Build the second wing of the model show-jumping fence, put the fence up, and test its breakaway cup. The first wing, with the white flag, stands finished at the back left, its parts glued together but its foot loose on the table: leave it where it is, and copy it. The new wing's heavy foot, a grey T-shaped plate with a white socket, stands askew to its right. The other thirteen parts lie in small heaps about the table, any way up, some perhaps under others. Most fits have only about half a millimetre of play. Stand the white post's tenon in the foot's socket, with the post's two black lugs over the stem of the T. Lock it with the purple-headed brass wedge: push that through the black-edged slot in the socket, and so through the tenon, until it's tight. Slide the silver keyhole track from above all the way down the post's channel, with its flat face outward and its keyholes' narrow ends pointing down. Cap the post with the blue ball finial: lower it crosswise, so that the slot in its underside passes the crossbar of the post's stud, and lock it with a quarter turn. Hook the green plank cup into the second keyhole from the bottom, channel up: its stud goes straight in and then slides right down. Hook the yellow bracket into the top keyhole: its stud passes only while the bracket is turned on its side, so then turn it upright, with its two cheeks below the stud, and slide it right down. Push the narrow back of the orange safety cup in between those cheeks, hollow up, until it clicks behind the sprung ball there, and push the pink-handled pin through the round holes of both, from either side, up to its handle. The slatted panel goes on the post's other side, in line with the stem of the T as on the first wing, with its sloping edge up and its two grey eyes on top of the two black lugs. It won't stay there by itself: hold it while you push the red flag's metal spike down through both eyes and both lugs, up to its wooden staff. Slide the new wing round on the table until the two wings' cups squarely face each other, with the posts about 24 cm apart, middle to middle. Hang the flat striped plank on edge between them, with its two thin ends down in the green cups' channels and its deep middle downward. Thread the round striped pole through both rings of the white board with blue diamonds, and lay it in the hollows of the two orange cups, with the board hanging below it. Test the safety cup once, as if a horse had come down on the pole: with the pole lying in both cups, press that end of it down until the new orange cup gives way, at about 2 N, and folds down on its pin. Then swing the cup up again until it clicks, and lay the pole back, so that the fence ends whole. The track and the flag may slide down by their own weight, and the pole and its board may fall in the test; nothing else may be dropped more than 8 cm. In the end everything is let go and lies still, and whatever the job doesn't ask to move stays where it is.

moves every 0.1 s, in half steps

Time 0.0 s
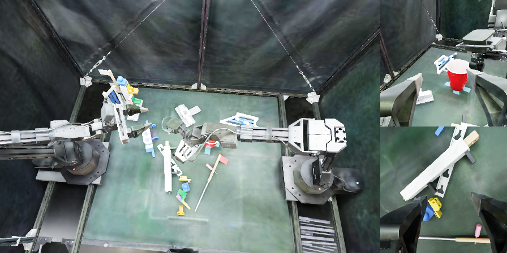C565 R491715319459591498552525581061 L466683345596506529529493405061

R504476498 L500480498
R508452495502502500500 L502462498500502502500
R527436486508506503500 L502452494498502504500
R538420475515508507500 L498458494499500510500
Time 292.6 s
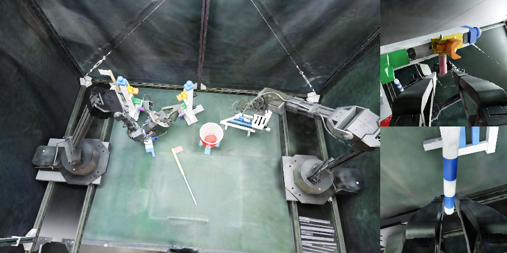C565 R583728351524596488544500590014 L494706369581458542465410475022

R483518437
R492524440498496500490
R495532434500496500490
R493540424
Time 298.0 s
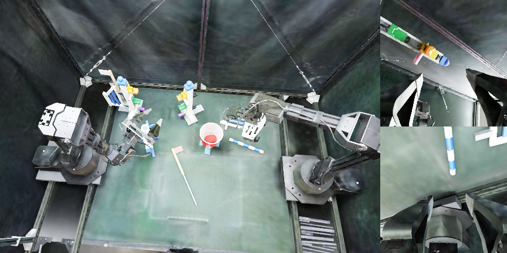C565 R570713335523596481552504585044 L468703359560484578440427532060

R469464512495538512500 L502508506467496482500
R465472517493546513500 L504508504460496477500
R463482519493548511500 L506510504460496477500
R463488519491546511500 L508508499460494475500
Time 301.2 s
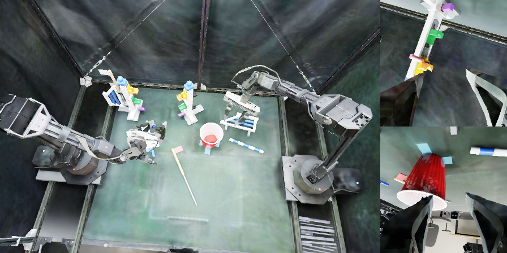C565 R544717353462582457589519459044 L472706350549540578415542532060

R500494502
R500494502
R500496500
R498494500
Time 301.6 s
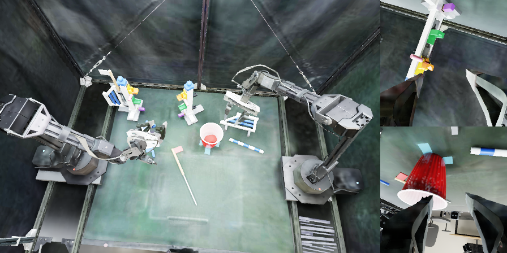C565 R544717353462582457589520459044 L472705350549540577415542532060

R498496500
hold
R491502517494516500500 L503496490487496491500
R480506531486532501500 L507492481475490482500
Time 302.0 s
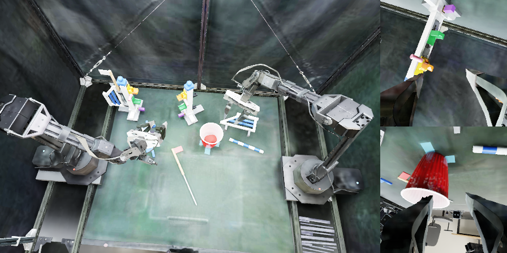C565 R543716354459581458587520455044 L473705349549542577416546529060

R477514544482542499500 L508488471466488476500
R475522548480542499500 L508484469464488474500
R473524550478542500500 L508482469462488475500
R474524552476544500500 L508478469462486475500
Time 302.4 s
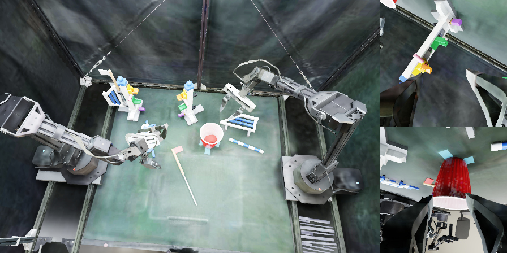C565 R538717363448576462572515432044 L474703344550550571422562511060

R466524559476544500500 L506478468462486475500
R460526563478542500500 L507476463460486475500
R450528560480536499500 L506478466464488478500
R442528556482530499500 L506478470469488480500
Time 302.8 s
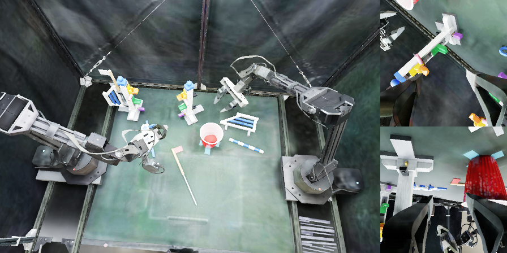C565 R531719374439572467553506416044 L475700338551557564431572491060

R439528550484524499500 L504480472473490484500
R430526535488514499500 L504480474473490484500
R419524522492508499500 L502480472473492486500
R413524512494504498500 L502480474473490486500
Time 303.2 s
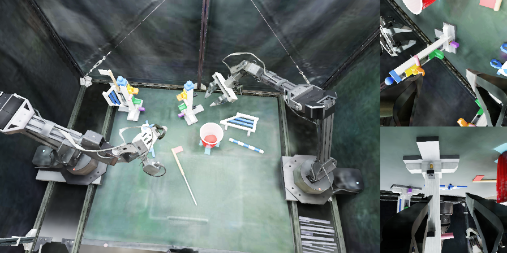C565 R520722382436570470544502410044 L475697334552562558438575476060

R434522503 L502484478479494489500
R436522499 L504478472475492488500
R430524499 L501472464467490484500
R448520498 L501464452459488481500
